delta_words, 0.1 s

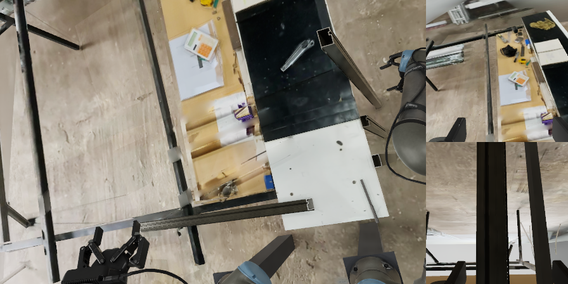R 74 1471 336, -88 42 -21, 23 -1 -97, 87. L -513 615 -135, -28 56 78, 96 22 19, 88. Camera 1269, -41 91 7, 91 41 0

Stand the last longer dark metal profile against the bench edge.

R right 40 up 31 tipaway 0 close 1 L right 0
